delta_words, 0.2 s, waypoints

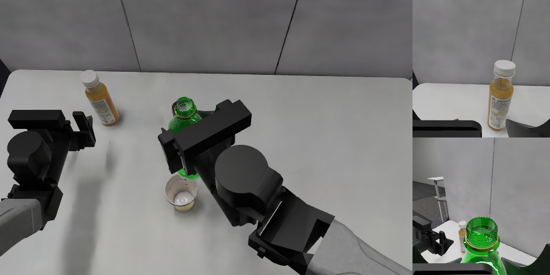R -43 477 273, -51 8 85, 86 -1 51, 60. L -316 674 400, 0 18 98, 100 0 0, 74. Camera 796, -1 89 47, 100 1 0

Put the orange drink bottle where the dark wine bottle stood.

R left 100 down 30 away 50 tipnear 1 cw 3 tipright 1 close 5 L left 90 up 30 near 60 tipnear 5 ccw 14 tipright 1 close 1
